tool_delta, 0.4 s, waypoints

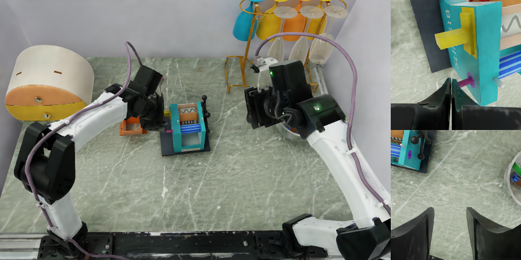R 185 686 468, -27 73 63, 92 0 38, 39. L -74 841 519, 32 87 37, 94 -34 -2, 0. Camera 960, 3 85 52, 100 -3 0

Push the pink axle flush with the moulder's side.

R500500500500500500499 L499519509500500498500
